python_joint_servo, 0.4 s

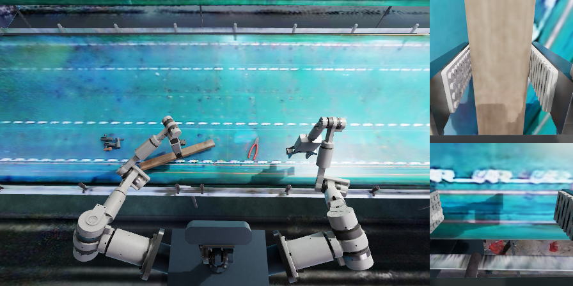R joints -60 80 120 -105 19 140 -2, 462 -406 89, 0 2 -100, 1 -100 -2, 81. L joints 27 91 -62 -73 -45 114 12, 494 226 43, 0 0 -100, -93 -37 0, 41. Camera -82 0 1233, 48 2 -88, 2 -100 -1
right.servo_j([-1.042, 1.399, 2.086, -1.825, 0.340, 2.437, -0.036])
right.gripper.move(0.081)
left.servo_j([0.465, 1.590, -1.083, -1.271, -0.789, 1.984, 0.217])
left.gripper.move(0.041)

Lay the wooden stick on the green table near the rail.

left.servo_j([0.436, 1.581, -1.106, -1.292, -0.809, 2.025, 0.199])
left.gripper.move(0.034)
